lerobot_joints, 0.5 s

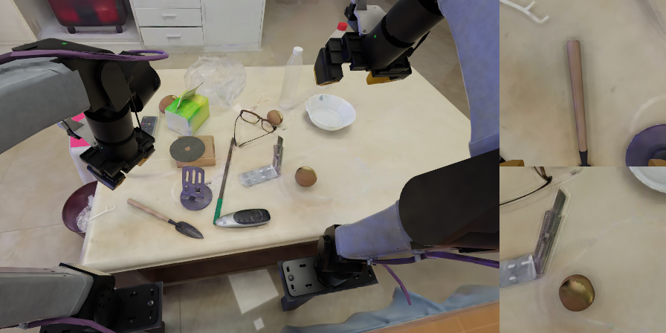R joints -12 77 98 -84 -6 -10, 273 -272 318, 48 0 -88, -1 -100 -1, 93. L joints -26 76 66 -76 -14 -76, 221 169 165, 17 19 -97, 78 -63 2, 46. Camera -101 6 565, 59 -17 -79, -18 -98 7
{"right_j1.pos": -12.3, "right_j2.pos": 76.6, "right_j3.pos": 98.2, "right_j4.pos": -83.6, "right_j5.pos": -6.0, "right_j6.pos": -10.3, "right_grip.pos": 100, "left_j1.pos": -25.5, "left_j2.pos": 76.0, "left_j3.pos": 66.1, "left_j4.pos": -75.6, "left_j5.pos": -14.0, "left_j6.pos": -75.9, "left_grip.pos": 49}

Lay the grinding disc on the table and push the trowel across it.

{"right_j1.pos": -12.3, "right_j2.pos": 76.6, "right_j3.pos": 98.2, "right_j4.pos": -83.6, "right_j5.pos": -6.0, "right_j6.pos": -10.3, "right_grip.pos": 100, "left_j1.pos": -26.2, "left_j2.pos": 76.6, "left_j3.pos": 64.9, "left_j4.pos": -76.2, "left_j5.pos": -13.6, "left_j6.pos": -80.0, "left_grip.pos": 46}
